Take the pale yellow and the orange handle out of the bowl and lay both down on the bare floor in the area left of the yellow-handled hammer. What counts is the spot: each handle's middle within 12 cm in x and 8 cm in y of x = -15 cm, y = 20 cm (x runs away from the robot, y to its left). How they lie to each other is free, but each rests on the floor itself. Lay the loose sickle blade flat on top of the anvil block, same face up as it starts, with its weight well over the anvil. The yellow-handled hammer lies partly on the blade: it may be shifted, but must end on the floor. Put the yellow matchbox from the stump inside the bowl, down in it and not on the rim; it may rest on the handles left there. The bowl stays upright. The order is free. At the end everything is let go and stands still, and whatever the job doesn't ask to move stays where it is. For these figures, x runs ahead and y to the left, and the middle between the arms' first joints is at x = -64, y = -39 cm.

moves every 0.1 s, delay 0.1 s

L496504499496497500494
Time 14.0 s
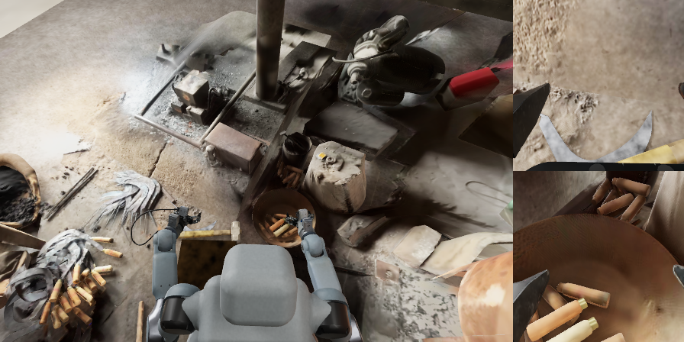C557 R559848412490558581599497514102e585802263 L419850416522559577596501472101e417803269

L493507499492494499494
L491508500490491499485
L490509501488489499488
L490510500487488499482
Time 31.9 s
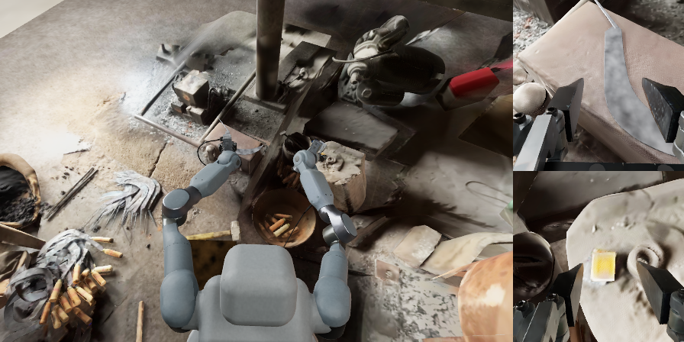C557 R595810479549564559577500437048e582762349 L463807497488557581599502513049e426738362

R498501500 L505491495
L503492495
L503492496
L502491496
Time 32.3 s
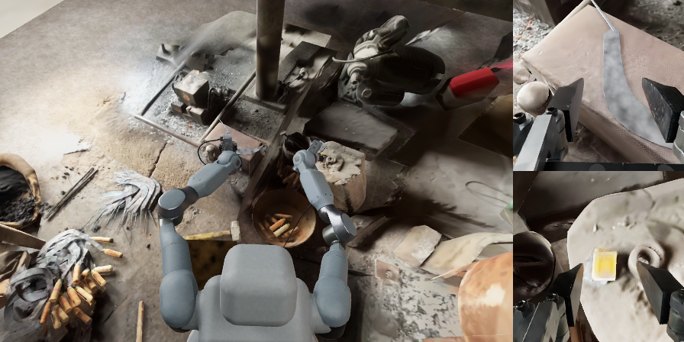C557 R594810479548564559578500437048e582762349 L464804495489557581599502513049e423737362

L503492496
L502494498
Re503495501 L502497500
Re503495501 L501497500
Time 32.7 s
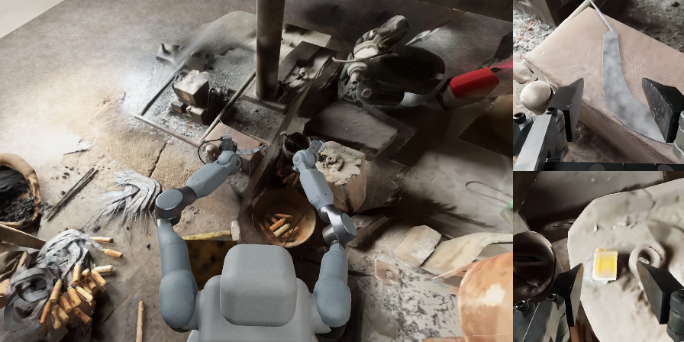C557 R594810479548565559578500437048e582761349 L464802494489557581599502512049e422736361

R502499500 L500497500
L500497501
L501498501
hold
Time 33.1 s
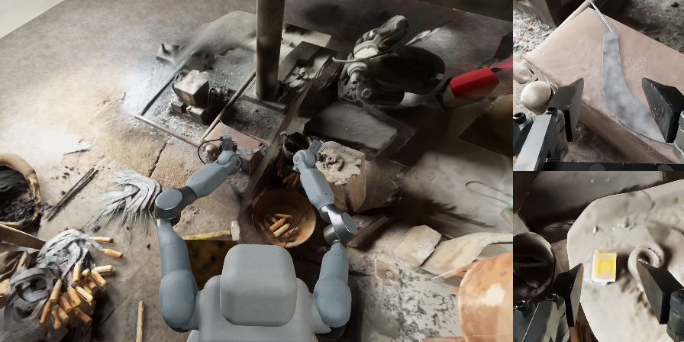C557 R594810479549564559577500437048e583761349 L464802494489557581599502512049e422736361

hold
hold
hold
hold
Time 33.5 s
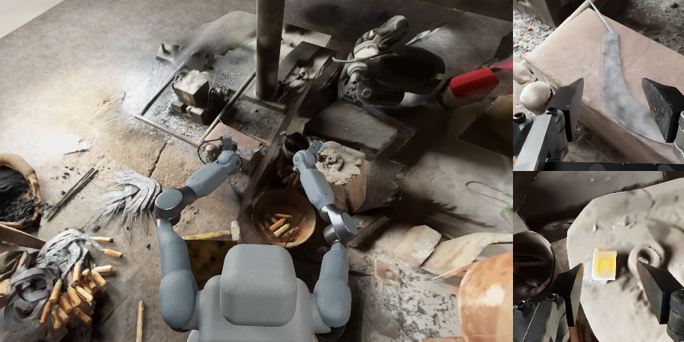C557 R594810479548564559578500437048e583761349 L464802494489557581599501513049e421736361

hold
L501501485
L502502470
L505504473
L512508473498503499500
L513511469498503500500
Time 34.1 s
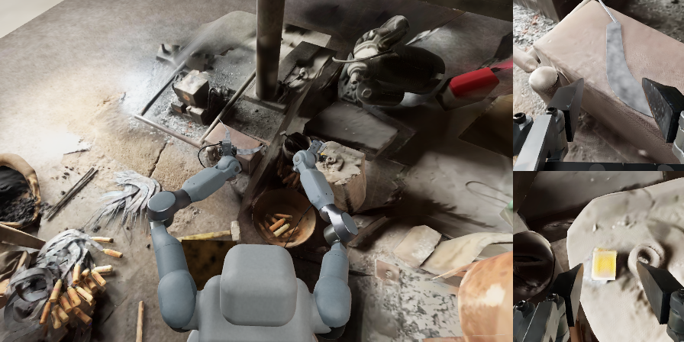C557 R594810479548564559578500437048e583761349 L464802486489557581599501513049e415736358

L511513465498503501500e481511488
L517517465497507501500e482512488
L519520466496510501500
L519518468496511501500
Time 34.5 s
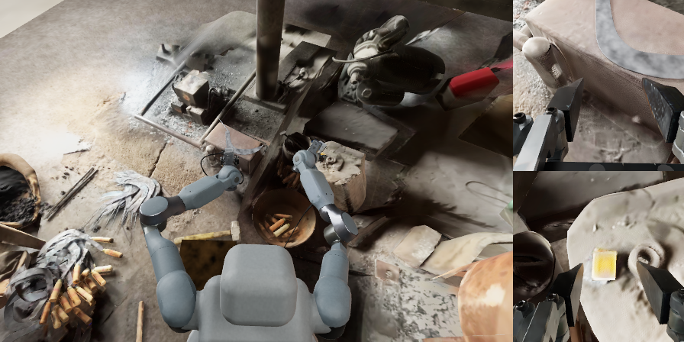C557 R594810479548564559578500437048e583761349 L469807473493559580600502507049e408738355

L519520468495511502500
L518521468495510502500
L518521469496510502500
L518522468496510502500
